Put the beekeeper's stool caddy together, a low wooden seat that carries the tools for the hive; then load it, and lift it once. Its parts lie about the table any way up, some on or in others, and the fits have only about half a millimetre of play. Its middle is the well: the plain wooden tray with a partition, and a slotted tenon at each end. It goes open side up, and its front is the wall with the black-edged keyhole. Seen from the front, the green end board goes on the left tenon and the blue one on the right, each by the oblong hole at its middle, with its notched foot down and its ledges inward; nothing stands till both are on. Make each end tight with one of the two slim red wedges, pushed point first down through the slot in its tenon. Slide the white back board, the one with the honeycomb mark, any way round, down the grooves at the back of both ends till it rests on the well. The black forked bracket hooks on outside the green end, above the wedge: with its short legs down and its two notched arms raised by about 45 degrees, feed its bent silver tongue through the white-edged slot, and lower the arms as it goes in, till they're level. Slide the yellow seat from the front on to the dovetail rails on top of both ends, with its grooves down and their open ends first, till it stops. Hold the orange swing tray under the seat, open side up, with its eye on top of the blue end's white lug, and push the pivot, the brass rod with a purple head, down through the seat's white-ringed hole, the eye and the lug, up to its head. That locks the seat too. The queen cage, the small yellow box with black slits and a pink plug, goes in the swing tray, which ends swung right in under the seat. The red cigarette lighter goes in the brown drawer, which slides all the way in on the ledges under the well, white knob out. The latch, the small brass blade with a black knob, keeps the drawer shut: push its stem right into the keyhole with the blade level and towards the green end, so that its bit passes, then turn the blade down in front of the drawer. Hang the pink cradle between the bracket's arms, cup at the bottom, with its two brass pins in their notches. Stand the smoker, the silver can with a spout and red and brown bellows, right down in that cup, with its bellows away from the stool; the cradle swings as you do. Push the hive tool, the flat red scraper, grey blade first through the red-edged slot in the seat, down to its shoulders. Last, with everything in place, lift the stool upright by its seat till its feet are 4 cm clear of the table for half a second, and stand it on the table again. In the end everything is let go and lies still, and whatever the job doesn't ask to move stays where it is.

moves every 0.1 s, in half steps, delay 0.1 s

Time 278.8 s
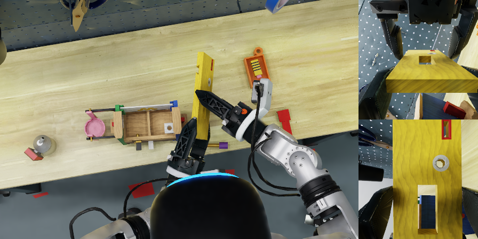C581 R515724301424524560534594505070e568698235 L513728287535482592537593504070e469704229

L496502504500500502460
L498502504
hold
hold
hold
hold
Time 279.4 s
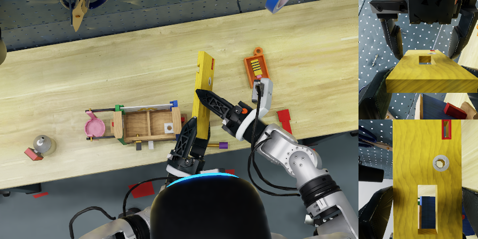C581 R516723301424524561534594505070e568698235 L513728287535482592537593504070e469704229

R500502498500498500514
R500502498500498500511
R500500498500500500509
R504502502 L500496498
R504502504 L500494498
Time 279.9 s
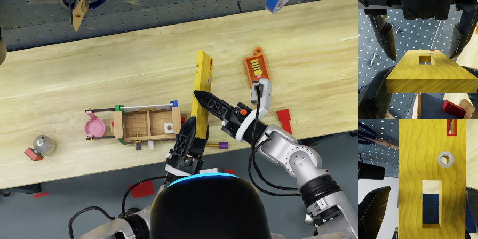C581 R515723301423524560533594505080e568698235 L513729287535484592535594503070e469704229

R502502502 L500496498
L502496498
L504496498
L504498498
L504498498
